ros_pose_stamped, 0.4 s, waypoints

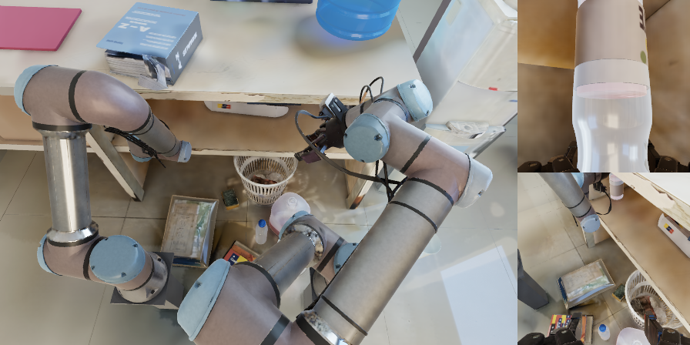R 278 -167 735, 22 53 -82, 88 -47 -7, 67. L 680 488 583, 90 41 -16, -42 91 0, 68. Camera -198 -49 1362, 53 0 -85, 3 -100 2
right_pose: {position: {x: 0.2778, y: -0.1675, z: 0.7351}, orientation: {x: -0.823, y: -0.481, z: -0.242, w: 0.183}}
right_gripper: {position: 0.0666}
left_pose: {position: {x: 0.6801, y: 0.4877, z: 0.5832}, orientation: {x: -0.162, y: 0.743, z: 0.140, w: 0.634}}
left_gripper: {position: 0.0681}

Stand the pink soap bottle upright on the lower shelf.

right_pose: {position: {x: 0.2778, y: -0.1675, z: 0.7349}, orientation: {x: -0.823, y: -0.481, z: -0.241, w: 0.183}}
right_gripper: {position: 0.0663}
left_pose: {position: {x: 0.6800, y: 0.4876, z: 0.5640}, orientation: {x: -0.162, y: 0.743, z: 0.141, w: 0.633}}
left_gripper: {position: 0.0287}
